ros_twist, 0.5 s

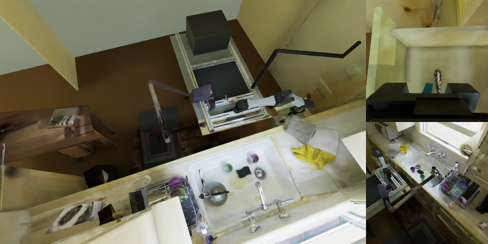R 122 565 -142, -5 44 -90, 100 0 -6, 24. Camera 452 -618 1313, -36 12 -93, 31 95 0

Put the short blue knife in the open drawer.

twist: {linear: {x: -0.002, y: -0.008, z: -0.034}, angular: {x: -0.01, y: 0.00, z: -0.01}}
gripper: {position: 0.020}
